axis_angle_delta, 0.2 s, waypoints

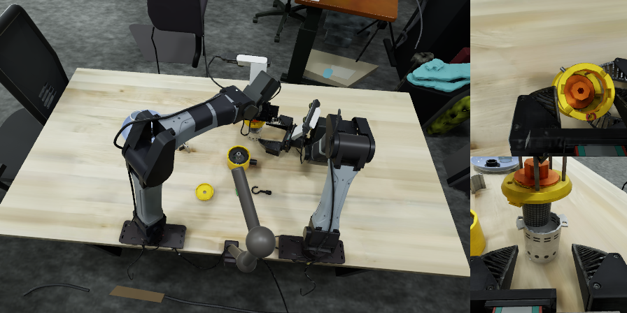R 411 -89 52, 35 93 -15, 94 -34 6, 74. L 414 -40 172, 66 -12 -74, -13 -99 4, 72. Camera -170 -8 846, 50 3 -87, 9 -100 2

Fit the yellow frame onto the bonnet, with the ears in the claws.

right position: -0.1 0.6 -1.8; rotation: -0.02 0.99 -0.12 3.5; gripper: 7.4
left position: 0.3 -0.1 1.2; rotation: -0.54 -0.84 0.06 1.7; gripper: 3.0
